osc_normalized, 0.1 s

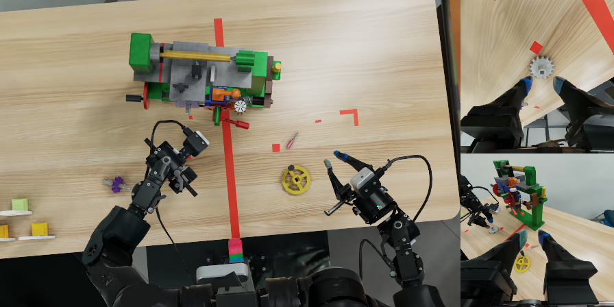R 251 -215 224, 80 54 -26, 56 -83 -2, 19. L 267 124 53, 0 0 -100, -80 -60 0, 39. Camera 175 0 1470, 8 -1 -100, -9 -100 0

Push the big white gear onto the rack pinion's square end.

[0.000, 0.000, 0.000, 0.000, 0.000, 0.000, 0.59, 0.005, 0.000, -0.013, 0.001, 0.001, 0.004, 0.17]
